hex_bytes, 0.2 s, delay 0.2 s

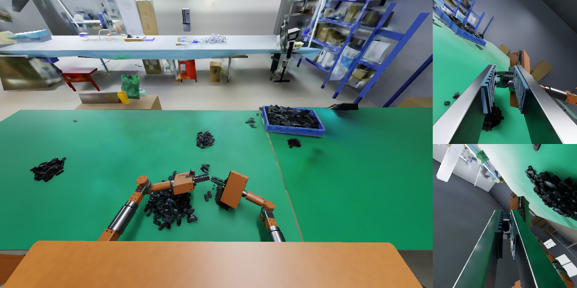R -9 681 396, -88 0 47, -34 70 -63, 7. L -48 663 398, 97 -2 23, 17 -61 -77, 20. Base. Camera 835, 0 72 69, 100 0 0

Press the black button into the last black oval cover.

800800800800800800F6E7F27FC809800800800D39800800800
